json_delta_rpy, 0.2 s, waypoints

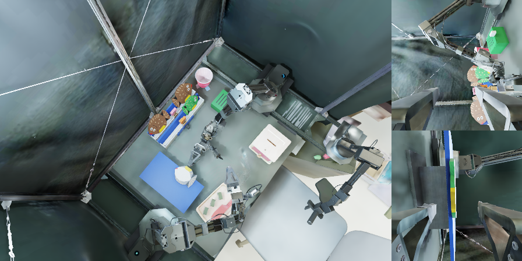R 79 110 97, -18 98 1, 3 0 100, 58. L -88 24 264, 71 -71 -3, 0 4 -100, 55. Camera -40 195 1511, 14 -17 -97, -78 -62 -1

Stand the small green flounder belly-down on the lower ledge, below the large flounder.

{"right": {"position": {"x": -7.1, "y": 12.2, "z": -2.0}, "rotation": {"roll": -0.5, "pitch": 0.7, "yaw": 0.0}, "grip": 0.97}, "left": {"position": {"x": -1.6, "y": -1.3, "z": 8.2}, "rotation": {"roll": -1.6, "pitch": -0.1, "yaw": -0.3}, "grip": 0.91}}
